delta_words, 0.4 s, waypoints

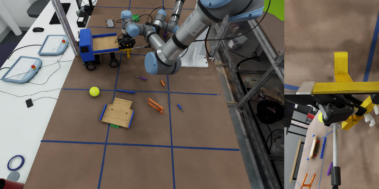R 60 878 1099, -34 43 -83, -10 87 49, 0. L -123 922 1102, -5 100 2, -98 -5 -18, 20. Camera 998, 0 82 57, 100 0 0

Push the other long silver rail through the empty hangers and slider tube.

R left 24 up 1 near 4 tipnear 1 cw 3 tipleft 2 L right 0 close 20
